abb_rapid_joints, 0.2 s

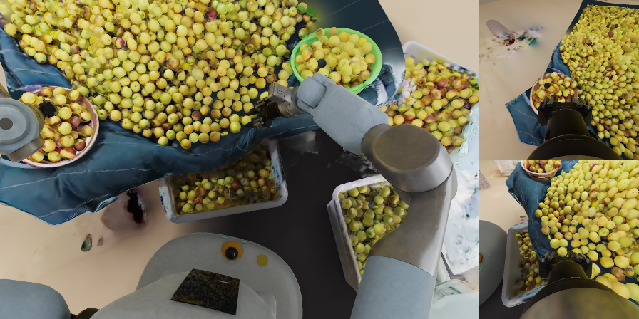R joints 21 78 -103 50 67 5 -40, 547 33 374, -5 57 -82, 100 8 0, 35. L joints 10 8 34 -122 -139 3 -69, 371 526 594, 34 42 -84, 74 -67 -3, 40. Camera 175 -23 1357, 24 5 -97, 21 -98 0
T_ROB_R: MoveAbsJ [21.3,77.7,-102.6,50.5,66.6,5.1,-40.0], vmax, fine, tool0;
T_ROB_R: g_MoveTo 34.6;
T_ROB_L: MoveAbsJ [10.0,7.7,34.2,-122.1,-139.4,3.2,-69.0], vmax, fine, tool0;
T_ROB_L: g_MoveTo 40.3;

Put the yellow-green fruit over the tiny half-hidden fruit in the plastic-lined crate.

T_ROB_R: MoveAbsJ [21.2,77.6,-102.5,50.5,66.7,5.5,-39.9], vmax, fine, tool0;
T_ROB_R: g_MoveTo 26.2;
T_ROB_L: g_MoveTo 41.2;
